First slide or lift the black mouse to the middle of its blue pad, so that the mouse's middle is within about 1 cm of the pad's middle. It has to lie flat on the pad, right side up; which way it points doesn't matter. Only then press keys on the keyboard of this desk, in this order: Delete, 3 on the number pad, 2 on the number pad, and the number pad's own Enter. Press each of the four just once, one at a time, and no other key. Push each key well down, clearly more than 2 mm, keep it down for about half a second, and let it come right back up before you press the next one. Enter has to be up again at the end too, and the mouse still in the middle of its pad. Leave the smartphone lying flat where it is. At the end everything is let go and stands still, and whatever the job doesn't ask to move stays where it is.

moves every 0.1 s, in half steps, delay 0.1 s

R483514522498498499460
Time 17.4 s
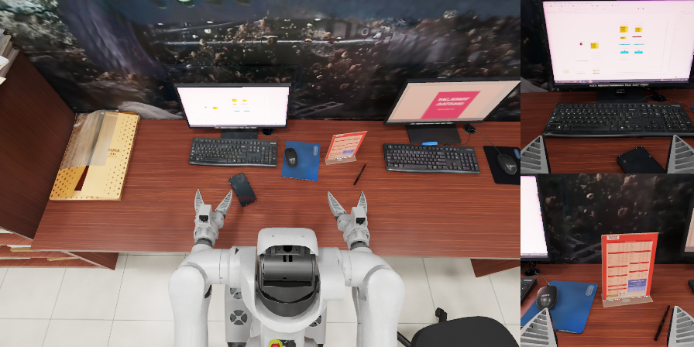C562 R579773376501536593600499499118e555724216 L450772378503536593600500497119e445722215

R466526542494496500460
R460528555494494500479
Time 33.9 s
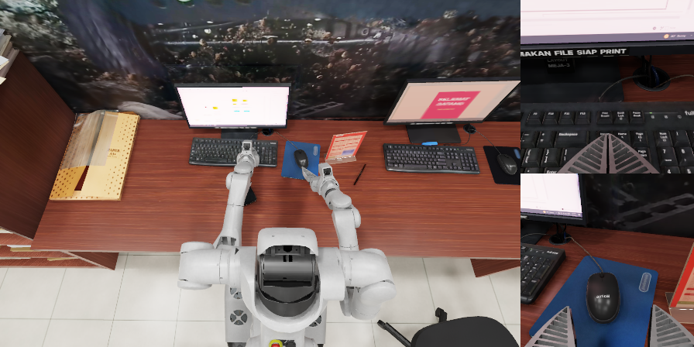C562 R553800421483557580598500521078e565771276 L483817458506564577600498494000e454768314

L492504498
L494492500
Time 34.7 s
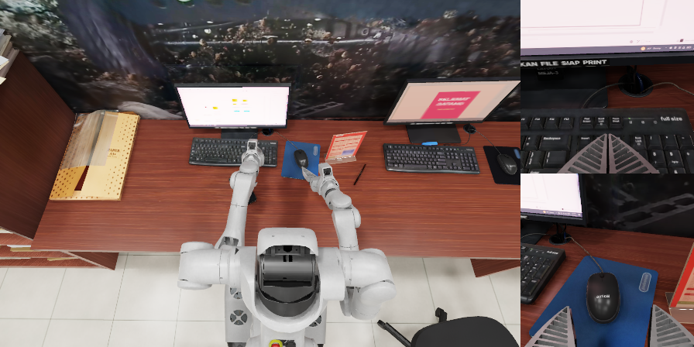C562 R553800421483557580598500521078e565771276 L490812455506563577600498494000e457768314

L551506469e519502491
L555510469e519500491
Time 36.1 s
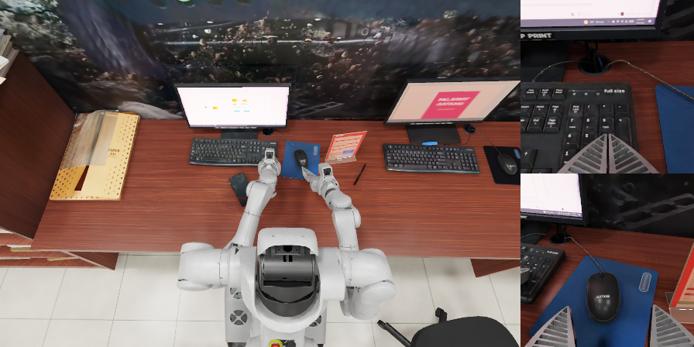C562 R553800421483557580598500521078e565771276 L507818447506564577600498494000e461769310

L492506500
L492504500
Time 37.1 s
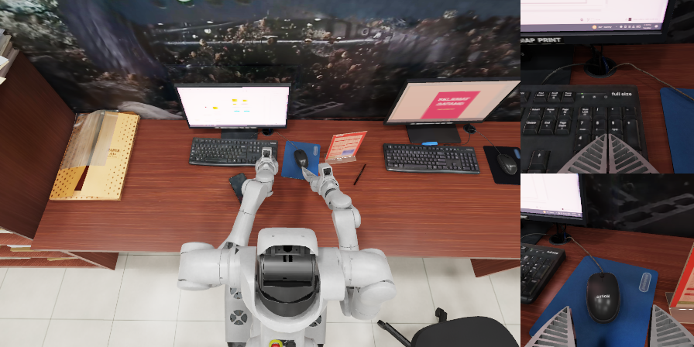C562 R553800421483557580598500521078e565771276 L503815447506564576600498494000e457768312

L494510505
L500510500
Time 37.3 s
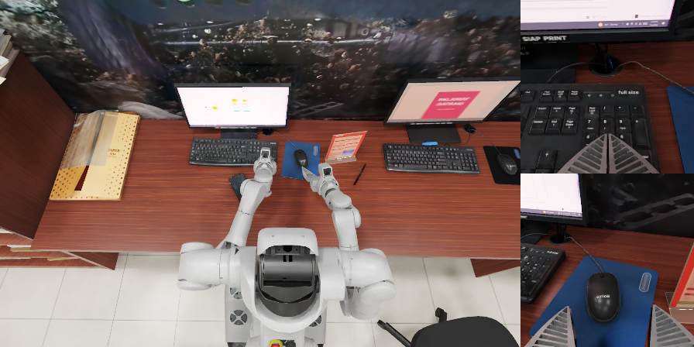C562 R553800421483557580598500521078e565771276 L502817447505564577600499494000e455768312

L501510498
L501508496
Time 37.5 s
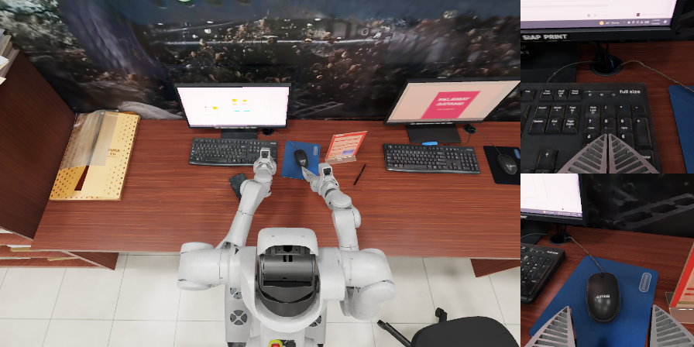C562 R553800421483557580598500521078e565771276 L502817448505564577600499494000e455768312

L502508494
L503506497
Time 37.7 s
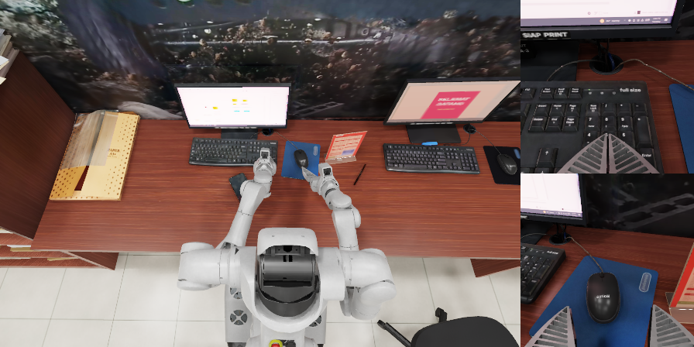C562 R553800421483557580598500521078e565771276 L501818447505564577600499494000e455769311

L503504497
L503504497
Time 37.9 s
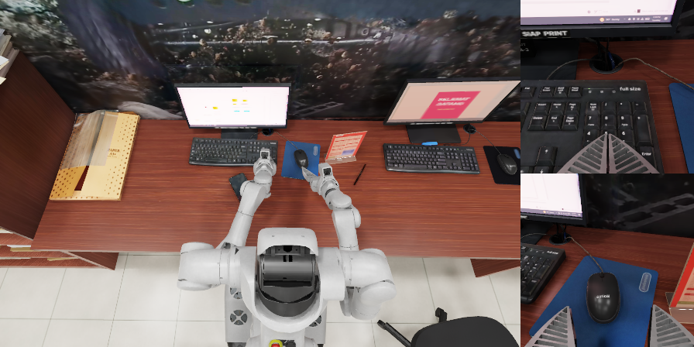C562 R553800421483557580598500521078e565771276 L502818447505564577600499494000e455769311

L503504497
L502492501
L503482503
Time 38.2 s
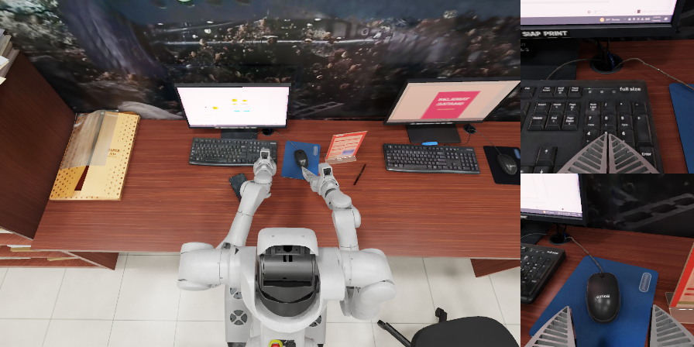C562 R553800421483557580598500521078e565771276 L502818447505564577600499494000e455769311

L525480495
L543482488
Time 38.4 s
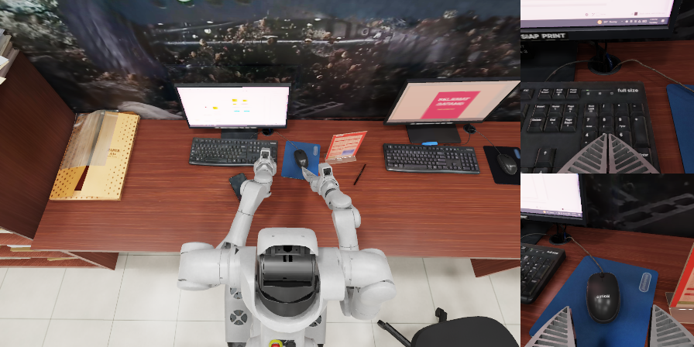C562 R553800421483557580598500521078e565771276 L503817447506564577600499494000e456769311

L548494485
L538506486
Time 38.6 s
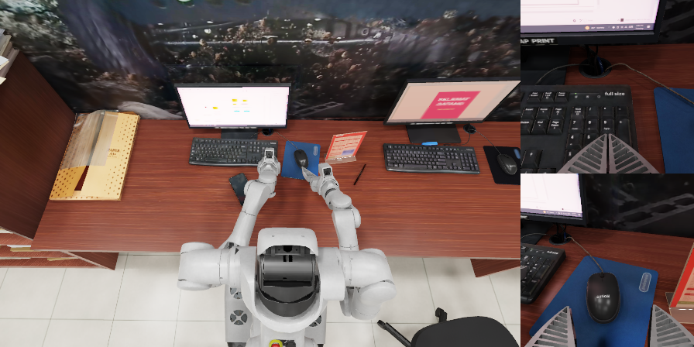C562 R553800421483557580598500521078e565771276 L508815446506564577600498494000e458768311

L519512493e500498508
L504512499e491498510
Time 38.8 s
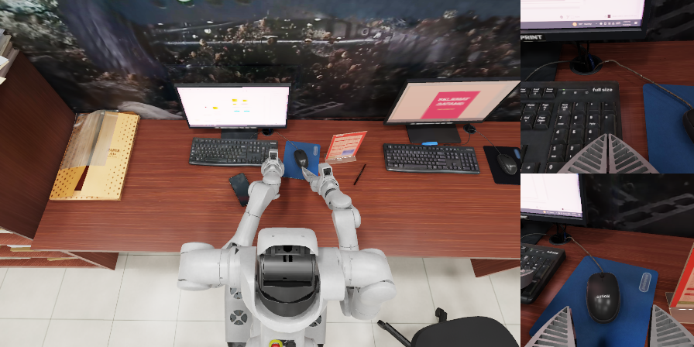C562 R553800421483557580598500521078e565771276 L512816444506564576600498493000e460768311

L493510504
L498506501
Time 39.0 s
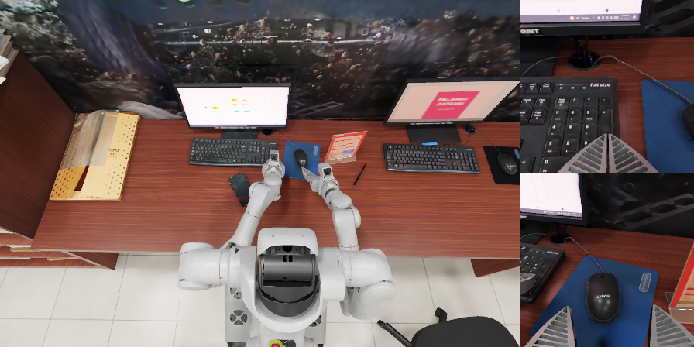C562 R553800421483557580598500521078e565771276 L512817444506564576600499494000e459768312

L499506498
L499506498
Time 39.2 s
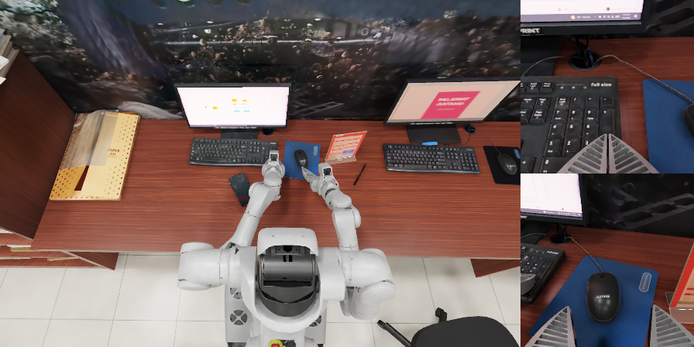C562 R553800421483557580598500521078e565771276 L511818444505564577600499494000e459768312

L501506498
L501504498
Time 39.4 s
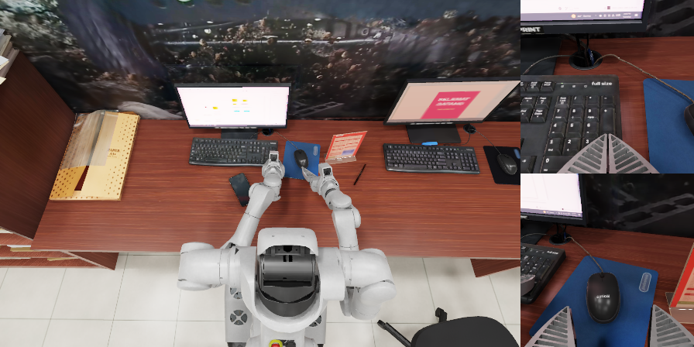C562 R553800421483557580598500521078e565771276 L511818444505564577600499494000e458768311

L501504498
L501504498e494498507
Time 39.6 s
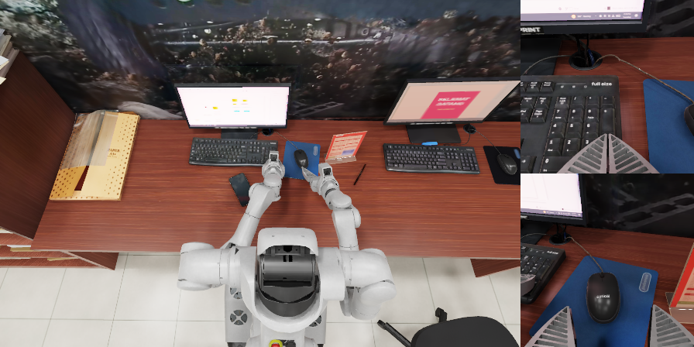C562 R553800421483557580598500521078e565771276 L511818444505564577600499494000e458768311

L500492500e495496511
L501482502
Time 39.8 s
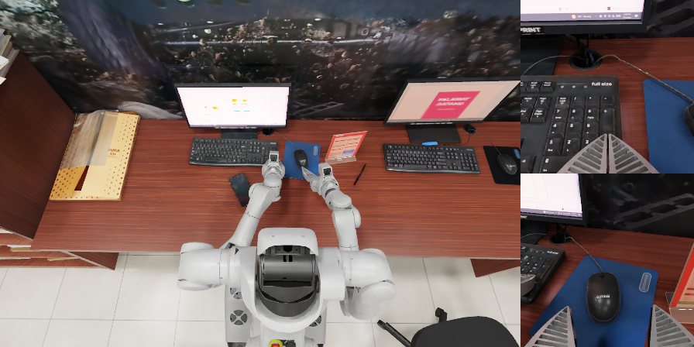C562 R553800421483557580598500521078e565771276 L511818444505564577600498494000e458768312

L498456493
L494434484
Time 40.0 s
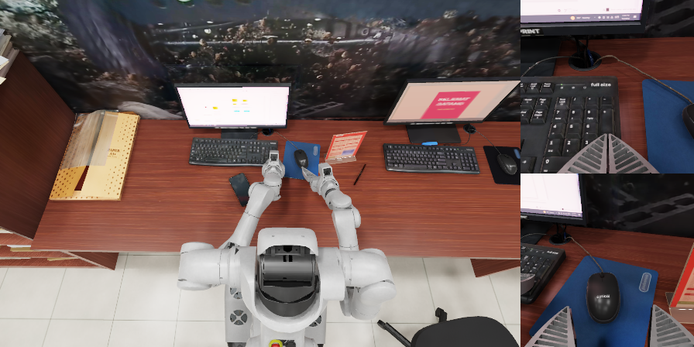C562 R553800421483557580598500521078e565771276 L511816444506564577600499494000e458768312

L489436461502500501540
L486446443504500499540
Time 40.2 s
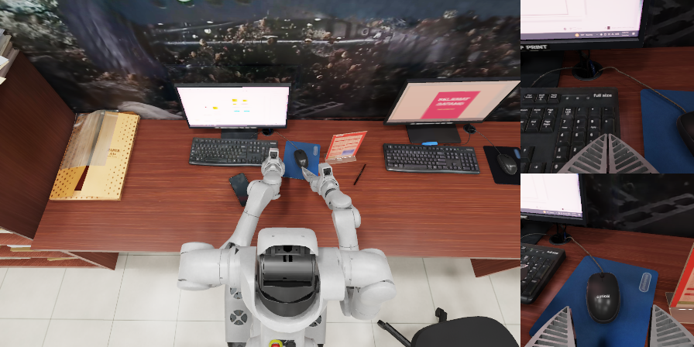C562 R553800421483557580598500521078e565771276 L510809442505563577600499494006e459769311

L482452434504500499540
L481456432504500499540
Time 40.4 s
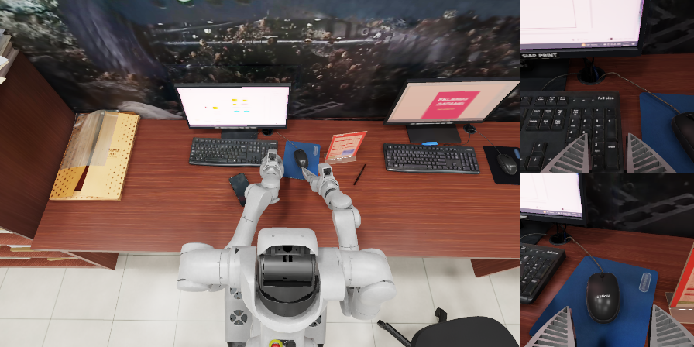C562 R553800421483557580598500521078e565771276 L509803436506562578600499494040e458770306

L483454432504500499540
L481454432504500499528
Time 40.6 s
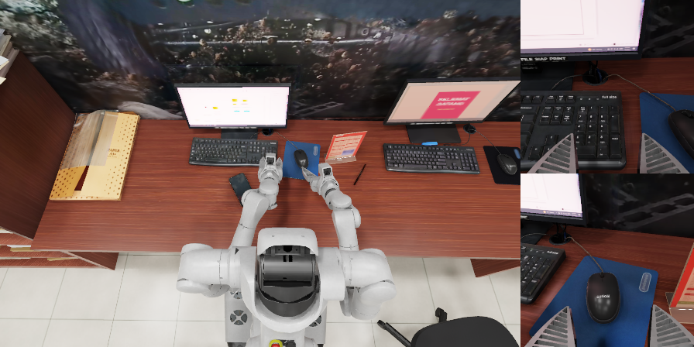C562 R553800421483557580598500521078e565771276 L507798430506560580600498494070e457771300

L489474459502500501512
L496496484
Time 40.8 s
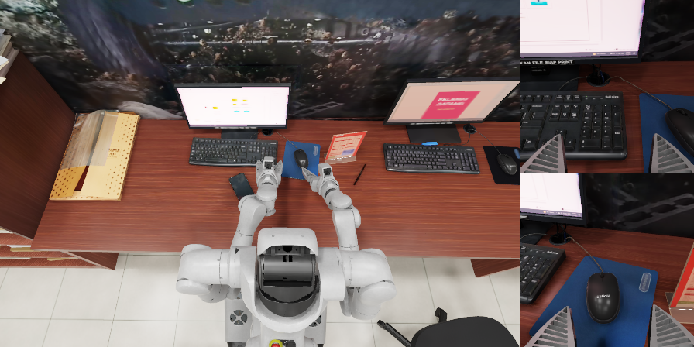C562 R553800421483557580598500521078e565771276 L506794425506559581600498494086e457771296

L499502496
hold
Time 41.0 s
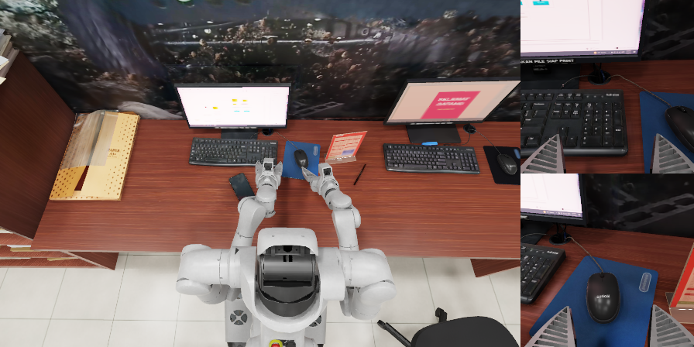C562 R553800421483557580598500521078e565771276 L505793423506559580600499494089e456771294

hold
hold
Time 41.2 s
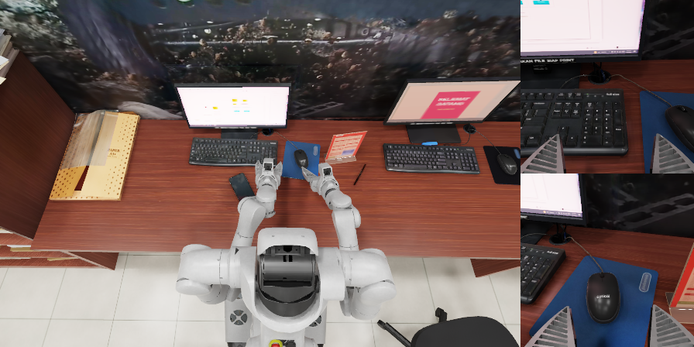C562 R553800421483557580598500521078e565771276 L505793423505559580600499494089e456771294

hold
hold
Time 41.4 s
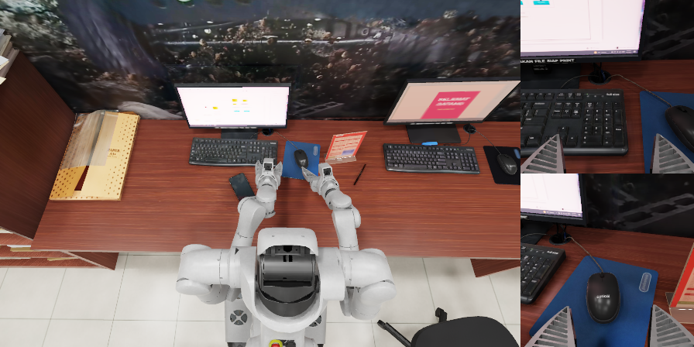C562 R553800421483557580598500521078e565771276 L505793423505559580600499494089e456771294

hold
hold
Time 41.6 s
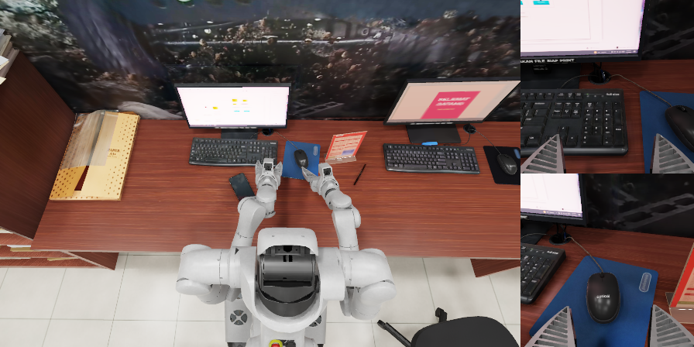C562 R553800421483557580598500521078e565771276 L505793423505559580600499494089e456771294

hold
hold
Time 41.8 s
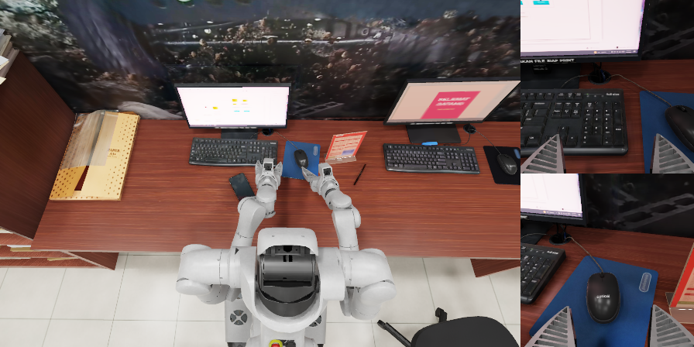C562 R553800421483557580598500521078e565771276 L505793423505559580600499494089e456771294

hold
hold
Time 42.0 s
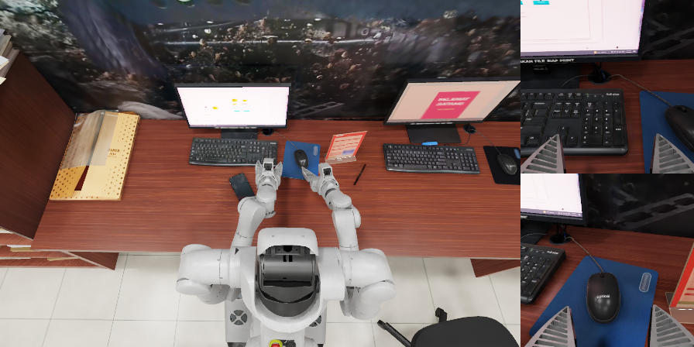C562 R553800421483557580598500521078e565771276 L505793423505559580600499494089e456771294

hold
hold
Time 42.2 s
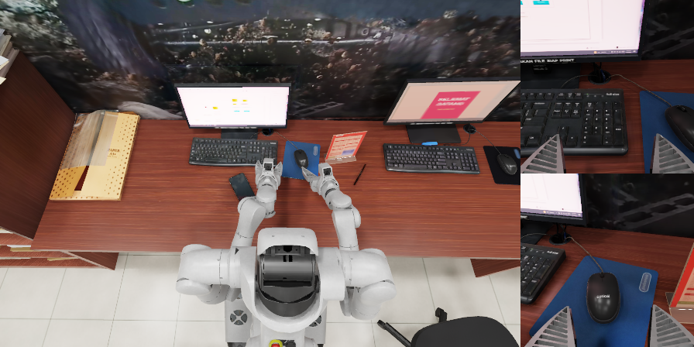C562 R553800421483557580598500521078e565771276 L505793423505559580600499494089e456771294

done
